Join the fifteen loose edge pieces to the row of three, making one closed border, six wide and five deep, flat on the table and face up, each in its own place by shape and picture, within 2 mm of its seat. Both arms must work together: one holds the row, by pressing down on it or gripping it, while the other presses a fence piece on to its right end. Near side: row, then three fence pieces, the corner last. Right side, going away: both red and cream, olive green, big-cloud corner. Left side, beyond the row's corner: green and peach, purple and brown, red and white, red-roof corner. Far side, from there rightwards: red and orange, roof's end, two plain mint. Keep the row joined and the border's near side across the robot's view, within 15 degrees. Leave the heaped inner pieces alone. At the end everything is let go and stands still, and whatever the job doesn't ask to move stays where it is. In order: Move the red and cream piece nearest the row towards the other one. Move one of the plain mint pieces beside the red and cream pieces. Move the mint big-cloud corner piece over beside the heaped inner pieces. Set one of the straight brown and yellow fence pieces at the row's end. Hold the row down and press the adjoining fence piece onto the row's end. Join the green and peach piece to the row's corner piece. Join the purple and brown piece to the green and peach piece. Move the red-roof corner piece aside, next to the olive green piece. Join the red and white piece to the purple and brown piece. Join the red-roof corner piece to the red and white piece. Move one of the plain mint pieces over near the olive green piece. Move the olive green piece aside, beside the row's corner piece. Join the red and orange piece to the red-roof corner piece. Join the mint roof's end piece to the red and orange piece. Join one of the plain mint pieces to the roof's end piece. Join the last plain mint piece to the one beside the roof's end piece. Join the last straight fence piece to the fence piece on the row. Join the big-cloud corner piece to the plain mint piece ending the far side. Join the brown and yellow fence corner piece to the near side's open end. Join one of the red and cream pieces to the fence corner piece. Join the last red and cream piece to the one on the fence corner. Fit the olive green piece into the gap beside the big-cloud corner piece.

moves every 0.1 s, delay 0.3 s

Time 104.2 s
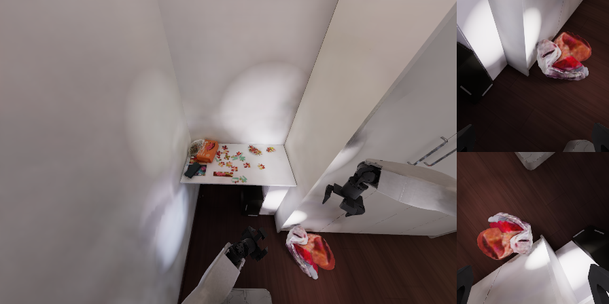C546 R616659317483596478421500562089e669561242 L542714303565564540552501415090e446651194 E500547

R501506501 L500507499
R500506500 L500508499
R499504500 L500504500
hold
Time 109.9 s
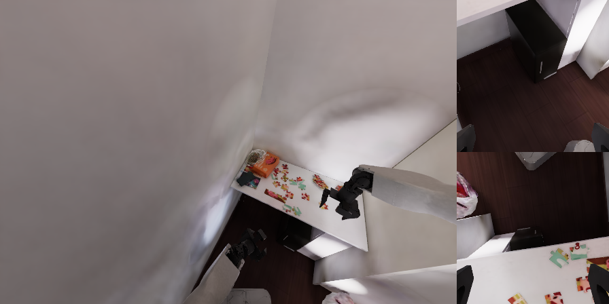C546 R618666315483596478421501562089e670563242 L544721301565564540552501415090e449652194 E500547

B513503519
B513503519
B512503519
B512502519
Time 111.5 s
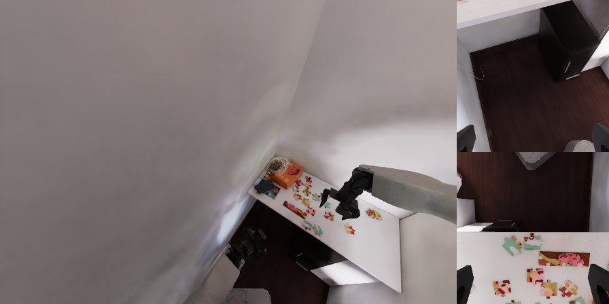C546 R615667317483596477421501561089e669564244 L542722302565564541552501415090e448653195 E500547

B517489500
B517489500
B517489500
B517489500
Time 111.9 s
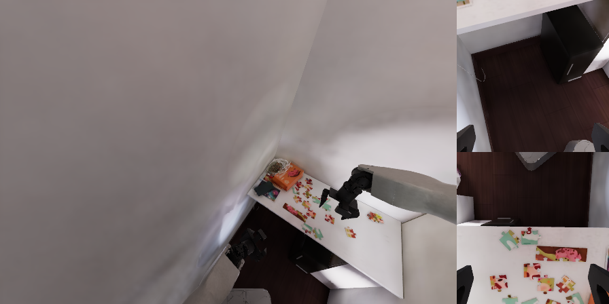C546 R616669319483596478421500562089e668566246 L542724305566564540551501414090e447655199 E500547

B517489500
B517489500
B516489500
B516489500
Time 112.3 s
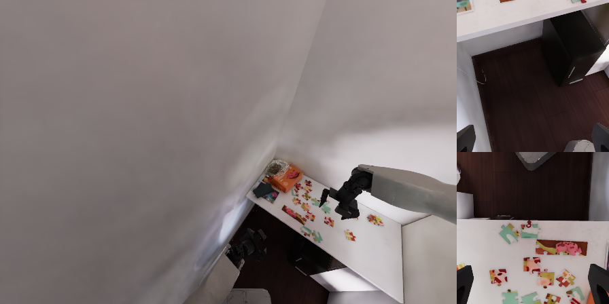C546 R614667317483596477421500561089e666564244 L540721302565564540552501415090e445652196 E500547

B516489500
B516489500
B517489500
B517489500
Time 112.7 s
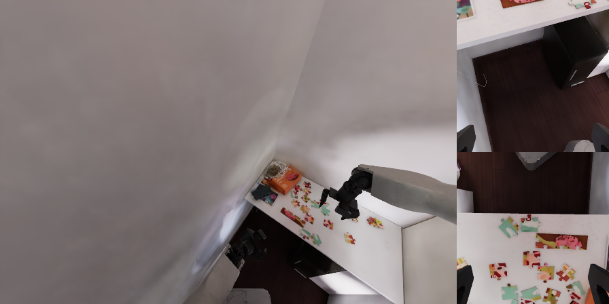C546 R617666312483596478421500562089e669563239 L543721299566564540551501414090e448652193 E500547

B517489500
B517489500
B517489500
B516489500
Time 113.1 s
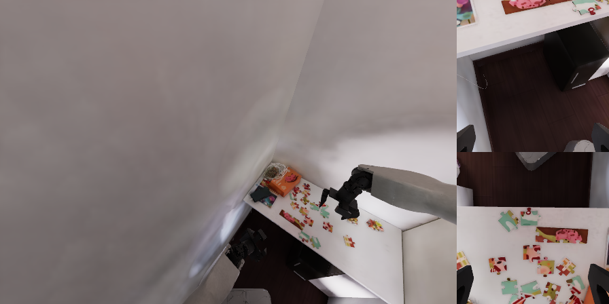C545 R616665319483596477421500561089e668562246 L542719305565564540552501415090e448650198 E500547

B516489500
B516489500
B516489500
B517489500
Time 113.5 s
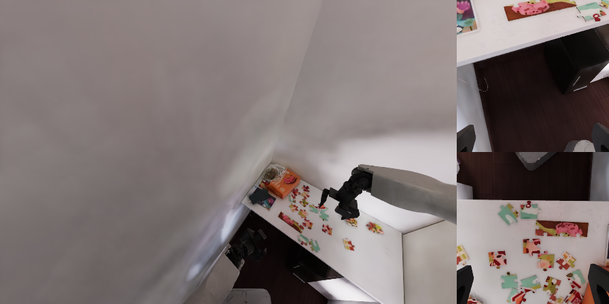C546 R616668315483596477421500561089e668565243 L542723301565564540552501415090e448654194 E500547

B517489500
B517489500
B517489500
B517489500
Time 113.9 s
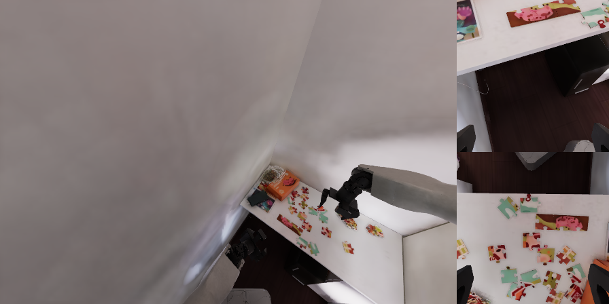C546 R616668319483596478421500561089e668565246 L542723305565564540552501414090e447654198 E500547

B516489500
B516489500
B516489500
B517489500
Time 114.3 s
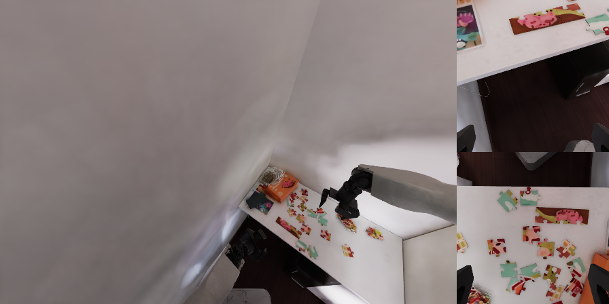C546 R614665319483596477421500561089e667562247 L541719305565564541553501415090e447650197 E500547

B517489500
B517489500
B517489500
B517489500
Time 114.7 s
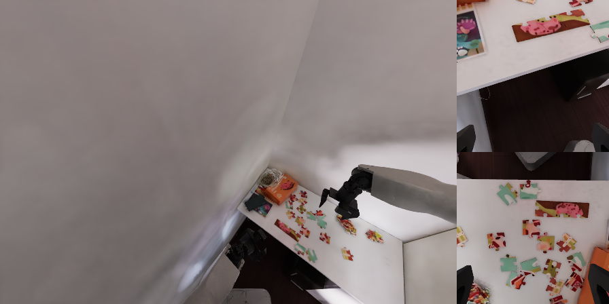C546 R616665315483596477421500561089e668562242 L542720300565564540552501415090e448651193 E500547

B516489500
B516489500
B516489500
B517489500
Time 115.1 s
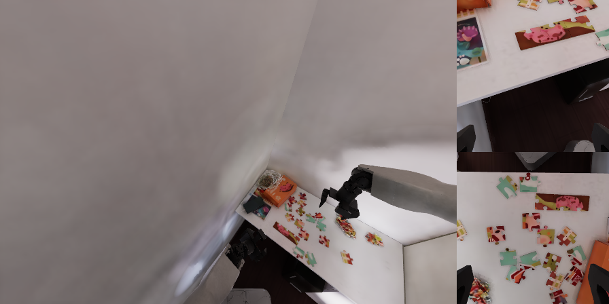C545 R615666320483596477421500561089e668563247 L541721305565564540552501415090e447652198 E500547

B517489500
B517489500
B517489500
B516489500
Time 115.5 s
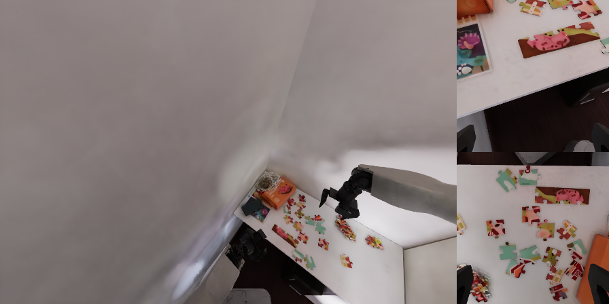C546 R618667317483596478421500562089e671564244 L545721303566564540552501414090e450652197 E500547

B516489500
B516489500
B512491500
B509494500
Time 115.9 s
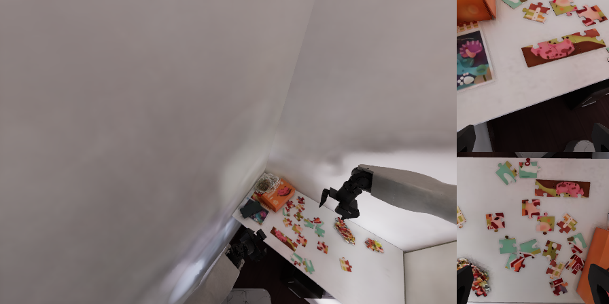C546 R615667317483596477421500561089e668564244 L542722303565564540552501415090e447653196 E500547

B505497500
hold
hold
E309592
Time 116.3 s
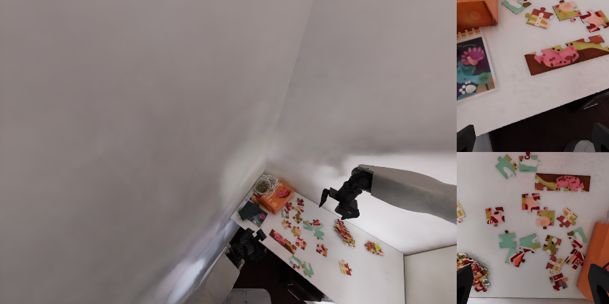C546 R618665311483596478422500562089e669562237 L544719298566564539551501414090e448650192 E498549

E309592
E346547
E419507
E478502
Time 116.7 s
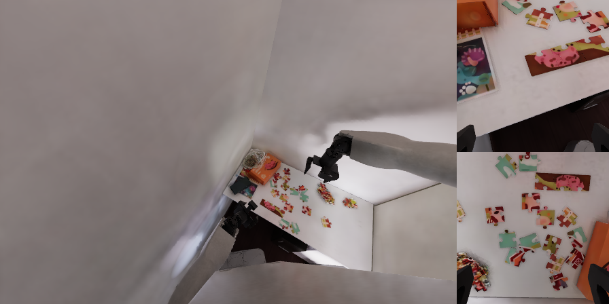C555 R603665326486596476414500551089e664562260 L531719303560564548562501421090e450651186 E485558

hold
hold
R489506493502500500460
R477513486503500500460
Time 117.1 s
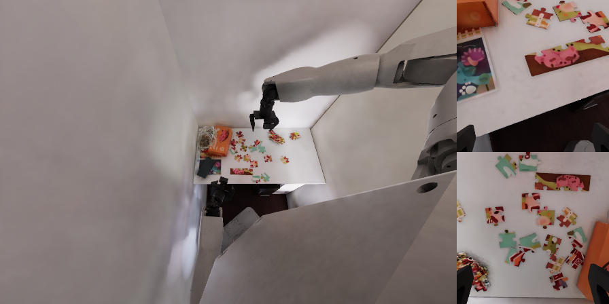C565 R542662360501596472400500499089e628560335 L493717303526564572594501465090e485648161 E462565

R478512484502500500460
R476514481501499500460e488518504
R476517483502500500468e487523502
R474525480502500499485e483527503
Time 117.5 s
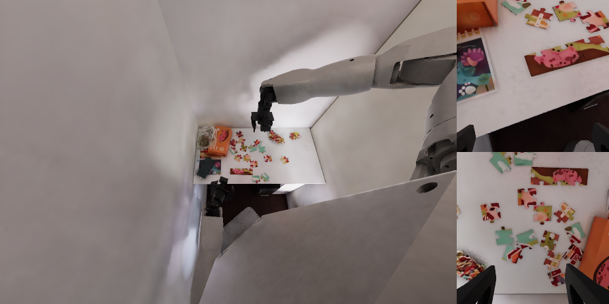C565 R536665357500597475400500500038e626561336 L493717303526564572594501465090e485648161 E462565

R481524478e486524502
R479526475500499499505e483525502
R479527478501500499505
R477527479501500499505
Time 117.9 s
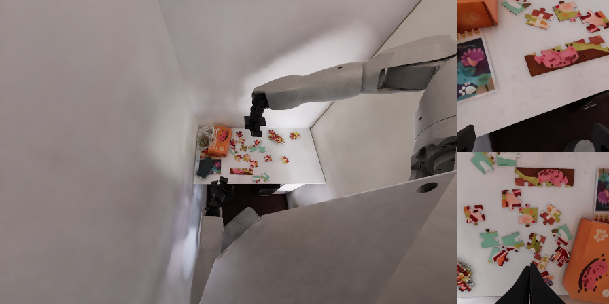C565 R528670353500598478400500501001e621568338 L493717303526564572594501465090e485648161 E462565

R482516487501500500505
R481516488502500500505e488524496
R481521488502500500505e487529494
R479532482502501499500e481533494
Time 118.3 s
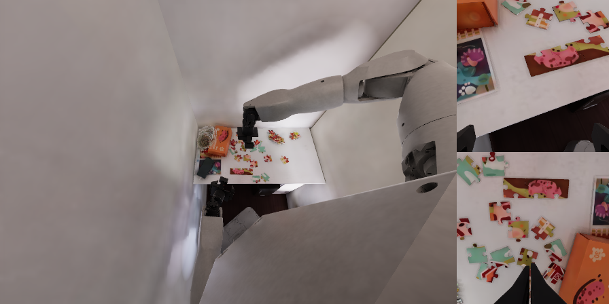C565 R520680346500598480400500500002e614576339 L493717303526564572594501465090e485648161 E462565

R486530477e484526495
R486528476499499499500
R483526486501500500500
R479527492503500500500
